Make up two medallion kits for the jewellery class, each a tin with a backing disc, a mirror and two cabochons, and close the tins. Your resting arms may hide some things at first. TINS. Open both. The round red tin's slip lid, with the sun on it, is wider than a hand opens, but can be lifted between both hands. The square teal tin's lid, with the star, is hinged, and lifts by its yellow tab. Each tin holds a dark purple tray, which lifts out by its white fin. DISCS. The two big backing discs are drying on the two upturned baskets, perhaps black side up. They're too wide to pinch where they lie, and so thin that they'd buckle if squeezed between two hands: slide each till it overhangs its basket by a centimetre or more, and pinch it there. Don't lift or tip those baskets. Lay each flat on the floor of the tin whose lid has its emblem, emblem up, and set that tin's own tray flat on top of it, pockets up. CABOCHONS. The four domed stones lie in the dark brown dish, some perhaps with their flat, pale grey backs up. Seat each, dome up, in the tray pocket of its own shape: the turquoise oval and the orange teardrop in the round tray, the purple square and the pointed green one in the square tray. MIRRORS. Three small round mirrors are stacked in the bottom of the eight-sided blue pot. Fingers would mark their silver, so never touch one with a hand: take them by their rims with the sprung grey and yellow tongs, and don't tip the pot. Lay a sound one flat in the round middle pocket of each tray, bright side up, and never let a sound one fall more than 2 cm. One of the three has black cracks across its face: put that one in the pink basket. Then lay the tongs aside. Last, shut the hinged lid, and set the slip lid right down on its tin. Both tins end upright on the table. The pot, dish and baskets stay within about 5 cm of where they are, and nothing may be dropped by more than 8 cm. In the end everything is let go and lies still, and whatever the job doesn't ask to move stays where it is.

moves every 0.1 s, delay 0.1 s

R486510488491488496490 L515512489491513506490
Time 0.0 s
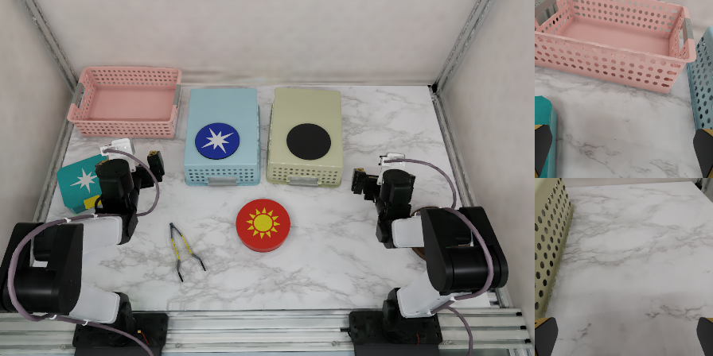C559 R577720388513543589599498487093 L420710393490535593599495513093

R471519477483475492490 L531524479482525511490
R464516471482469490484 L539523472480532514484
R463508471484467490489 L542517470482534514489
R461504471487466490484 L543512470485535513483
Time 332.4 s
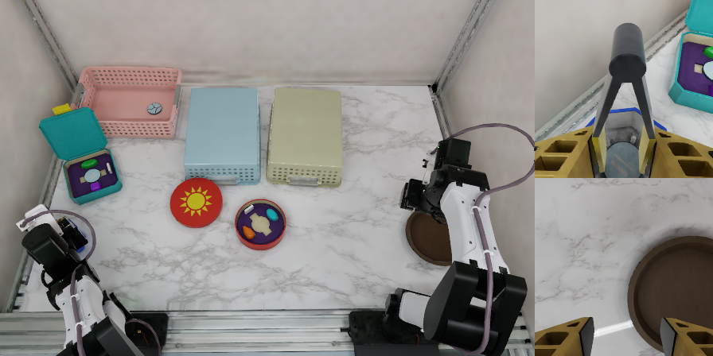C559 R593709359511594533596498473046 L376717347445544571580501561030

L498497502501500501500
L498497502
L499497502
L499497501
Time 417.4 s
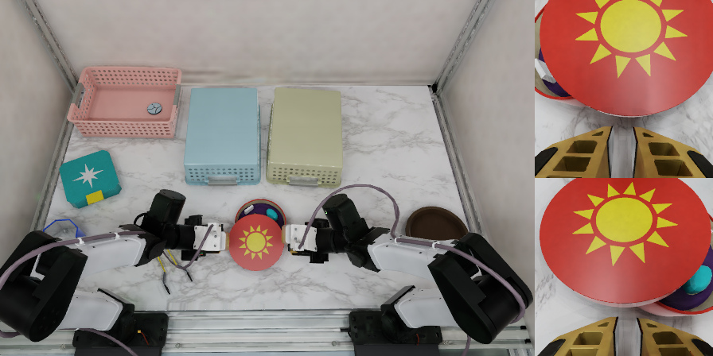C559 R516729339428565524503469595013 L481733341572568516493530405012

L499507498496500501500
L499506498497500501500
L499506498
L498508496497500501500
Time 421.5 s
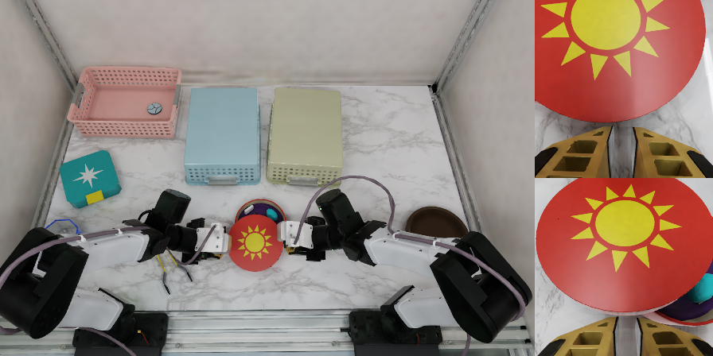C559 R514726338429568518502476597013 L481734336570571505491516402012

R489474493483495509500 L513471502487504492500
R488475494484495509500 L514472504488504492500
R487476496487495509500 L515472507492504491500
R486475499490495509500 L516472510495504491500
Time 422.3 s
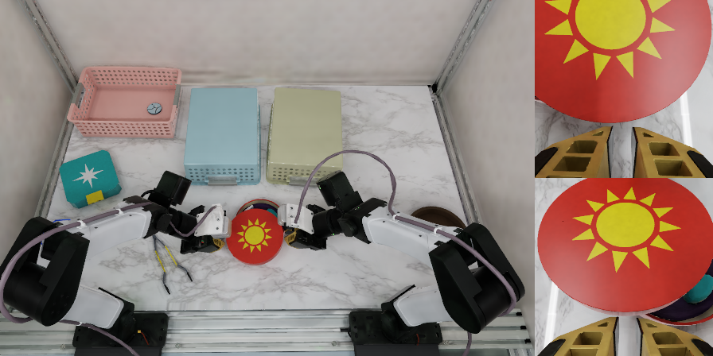C559 R514721340429570507504494600013 L481729338570571494493499400012

R487482495498495509500 L517478506502505490500
R487482496498495509500 L517478506503505490500
R487483496498495509500 L517479506503505490500
R487482496499495510500 L516479505503505490500
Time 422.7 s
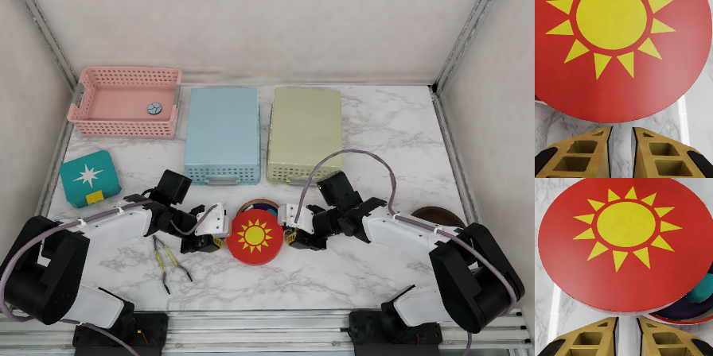C559 R514721340429570506504495600013 L481728338570572493493497400012

R487483496499495510500 L516479505503505490500
R487483496499495510500 L516479505504505490500
R487483496499494509500 L516480505504504490500
R487483496499494509500 L516480505504505490500
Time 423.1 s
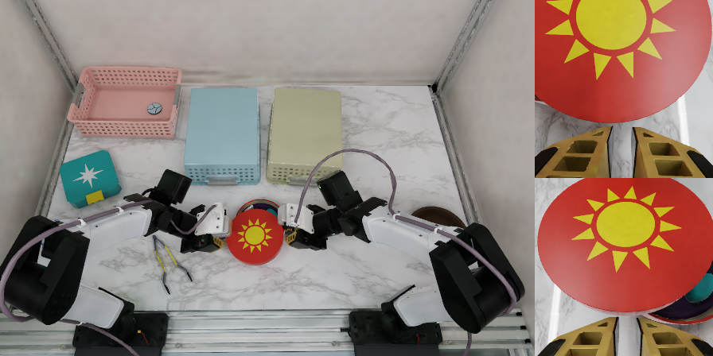C559 R514721340429570506504495600013 L481728338570572493493497400012

R486483505498494510500 L515481514503505490500
R485484514498493510500 L514482523502506489500
R483484522498493510500 L514484531502506489500
R483484524499492510500 L514485532503506490500
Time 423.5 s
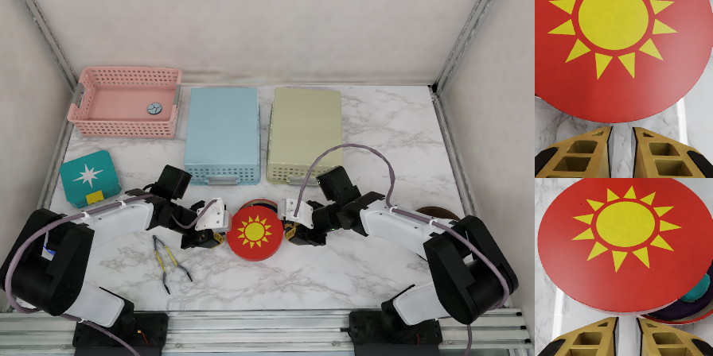C559 R513721344429570505506498600013 L481728342570571493495495400012

R484486516499492510500 L515487524503507490500
R485489509499492510500 L516489517502507490500
R485492503499492510500 L516492511502507489500
R485493501499492510500 L516494508501507489500
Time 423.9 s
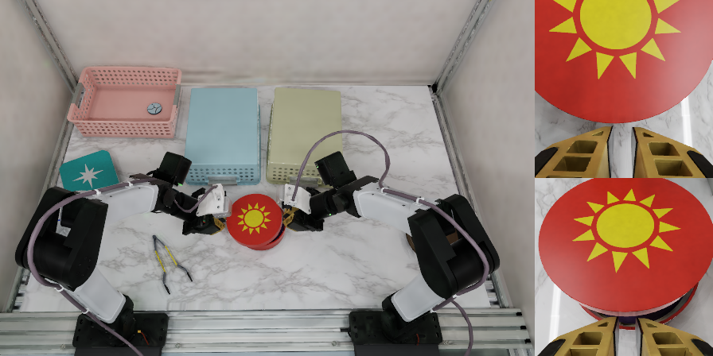C559 R513722351429570504506500600013 L481730350570571493495494400012

R485494499499492510500 L516494506502507489500
R486494499500493510500 L517494507502506490500
R486491499501493510500 L516490507504506490500
R486488499502493510500 L516487508505505490500
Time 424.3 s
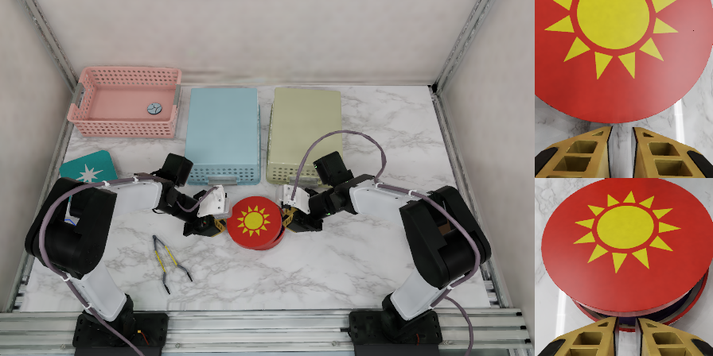C559 R513725352429571501506504600013 L480734350570571488494489401012

R486486499502493510500 L516485508506505489500
R486485499502493510500 L516484508506505489500
R486486498502493510500 L516484508506505489500
R486486498502493510500 L516484508506505489500
R486486498502493510500 L516484508506505489500
R486486498502493510500 L516484508506505489500
R491490498501495507500 L511489505504504492500
R496494499501497504500 L506493504503502495500
R499497499500499502500 L501497502501501498500
R503500499500500500500 L497500500500500500500
R509499499 L496501500
R516497499 L496503500
R520493498 L499502494500502499500
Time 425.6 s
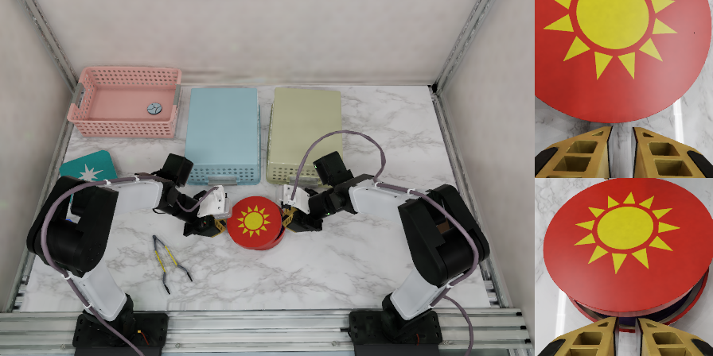C559 R513725352429571501506504600013 L480734350570571488494489401012

R523490495 L500502490500503500500
R517490490498497500500 L503502491501504500500
R510490488498496501500 L505502493501505500500
R505493488498496501500 L507502496501505500500
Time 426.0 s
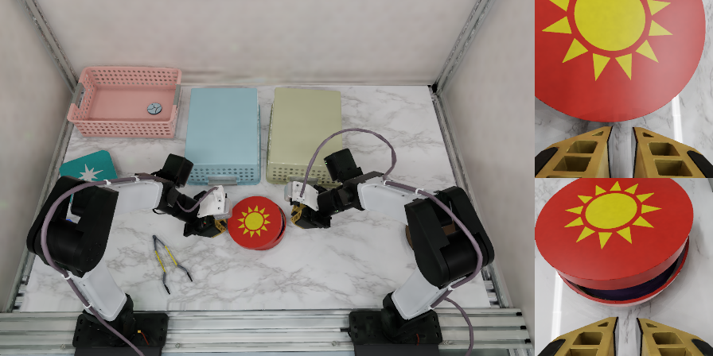C559 R518725354430571504507502600013 L481734349570570487494489401012

R504493490498497501500 L509502498502505500500
R503493491498498502500 L510502500502505500500
R503493492 L511502503502505500500
R503494493 L512501506502505500500
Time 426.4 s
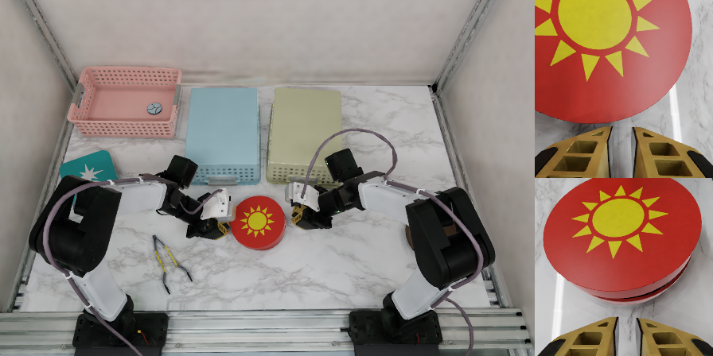C559 R518724353429571502506502600013 L483734348570570485490488401012

R502497494 L511501506503505500500
R501499496 L507501504502504500500
R501501497 L505501502502503500500
L499501501502501501500
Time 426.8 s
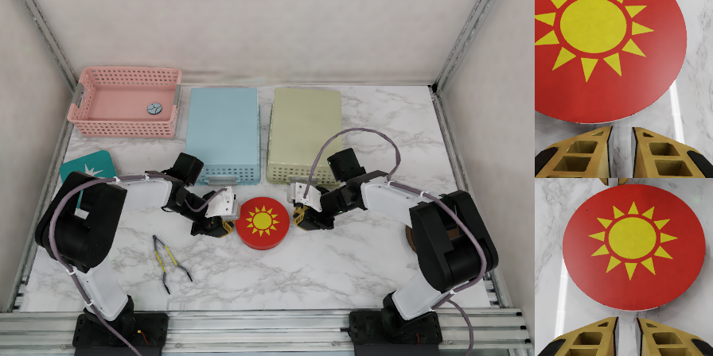C559 R519723352428570501504503600013 L485734349570570484488489401012

L495501499501500501500
L495501499
L495501499
L496501498
L496502498
L496501497
L497501498
L497501498
L497501498
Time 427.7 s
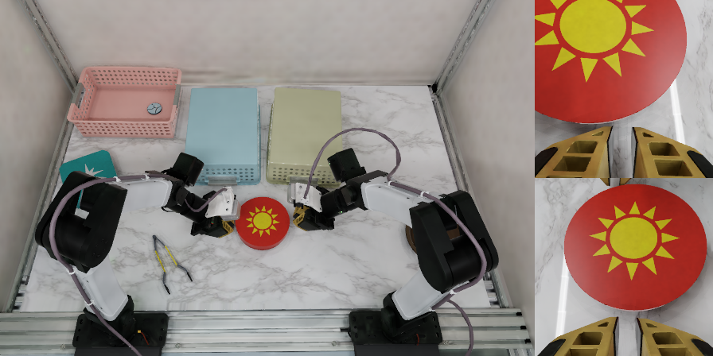C559 R519723352428570500504504600013 L485734349570570484487490401012

L497501498
L497501499
L498500501
L499499502
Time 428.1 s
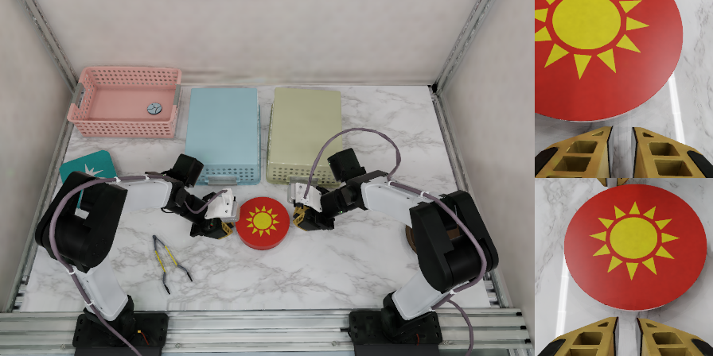C559 R519723352428570500504504600013 L485735348569570483487490401012

L499499502
hold
hold
hold
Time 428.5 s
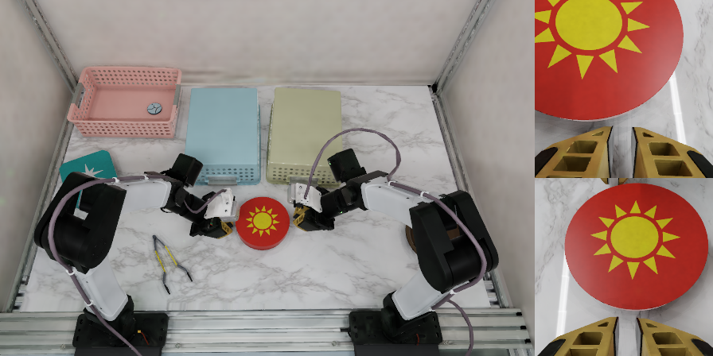C559 R519723351429570500504504600013 L485735348569570484487490401012

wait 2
R508493492496499498500 L491493492497501502500
R516486483493498497500 L483484484493502503500
R523474480494497498522 L475473479493503502522
R525464481496495499522 L471466477493504502522
R525457483498494501537 L471461478494504501537
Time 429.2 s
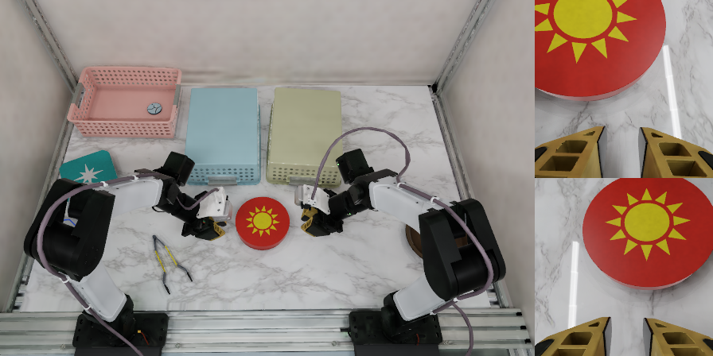C559 R525719348430572498506509599028 L479730346568571483487489401027

R525456481499494502526 L472458478495504500526
R524457490502497502514 L474459487498502499514
R523456500505499502500 L475459496501500498500
R514468503504499502500 L485471498
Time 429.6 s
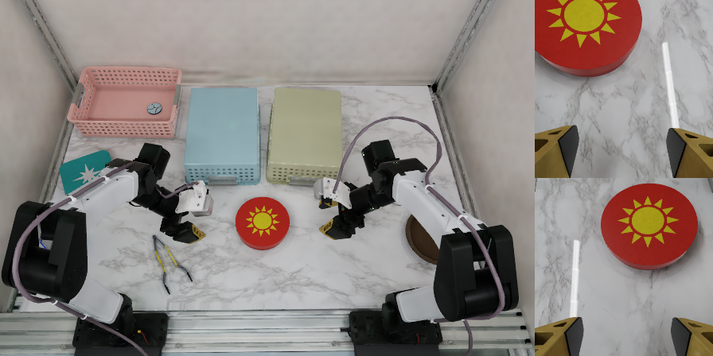C559 R534707346430572500506506600060 L470718345568572486488492401058

R505481500502498502500 L494483494497501498500
R499492495499496502500 L501492490495502498500
R497494496499497502500 L503494491494502498500
R497494498499497502500 L503494493495502498500
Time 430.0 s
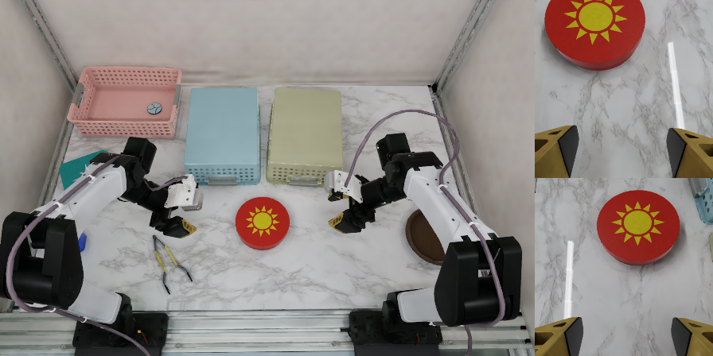C559 R537702347430571503507503600060 L466714346568572488488494401058

R496494499 L504494494496501498500
R497495501 L504495495496501498500
R498497502 L503497496497501498500
L502498498
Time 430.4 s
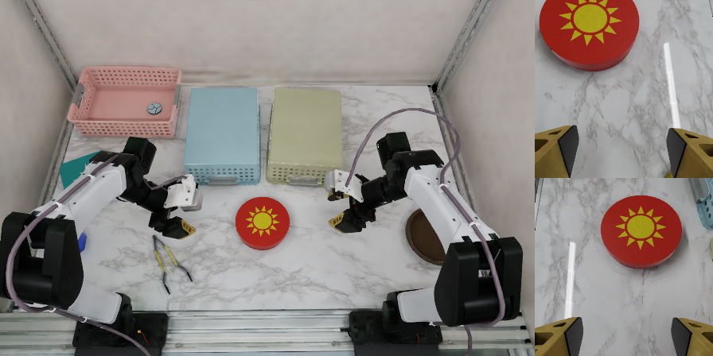C559 R537700347429570502505503600060 L466712345569571486488492401058

R499502500
R500503500
hold
L500502501
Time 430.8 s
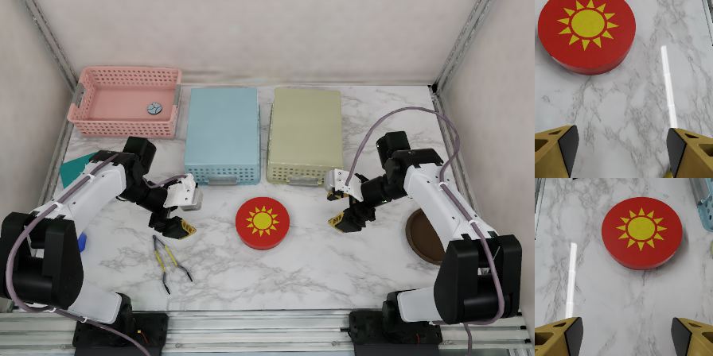C559 R537700347428570501505503600060 L467712344569570485487491401058

L500502501
hold
hold
hold
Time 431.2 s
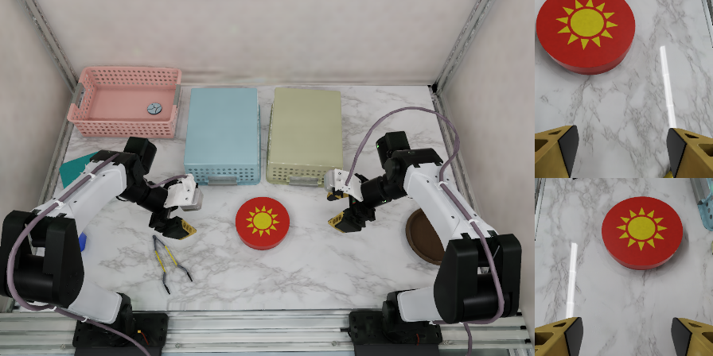C559 R537700347429570501505504600060 L467712344569570484487491401058

hold
hold
hold
hold
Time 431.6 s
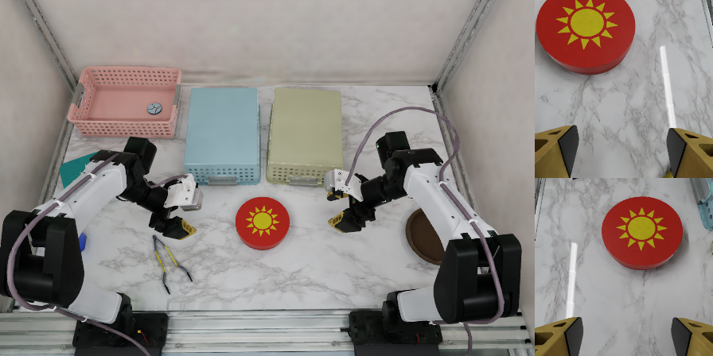C559 R537700347429570501505504600060 L467712344569570484487491401058

hold
hold
hold
hold
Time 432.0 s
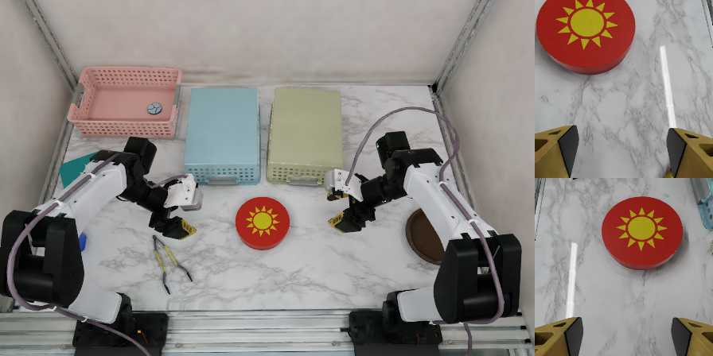C559 R537700347429570501505504600060 L467712344569570484487491401058

hold
hold
hold
hold
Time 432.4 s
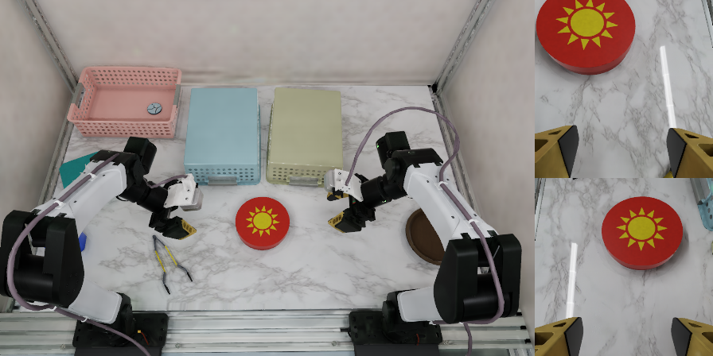C559 R537700347429570501505504600060 L467712344569570484487491401058

done
